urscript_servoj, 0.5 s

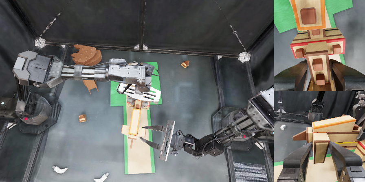R joints 33 12 52 47 -71 -30, -90 -40 146, 20 98 -2, 96 -19 20, 32. L joints 3 26 -25 0 90 -76, 22 -9 167, -1 2 -100, -20 -98 -2, 32. Camera -260 -17 867, 44 2 -90, 8 -100 1
servoj([0.5757, 0.2086, 0.9047, 0.8169, -1.2395, -0.5248]) # right
rq_move(124) # right
servoj([0.0604, 0.4565, -0.4401, 0.0032, 1.5688, -1.3329]) # left
rq_move(125) # left

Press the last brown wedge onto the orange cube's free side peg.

servoj([0.5150, 0.2160, 0.8831, 0.7962, -1.2302, -0.5222]) # right
rq_move(255) # right
servoj([0.0624, 0.4594, -0.4479, -0.0299, 1.5325, -1.3950]) # left
rq_move(255) # left
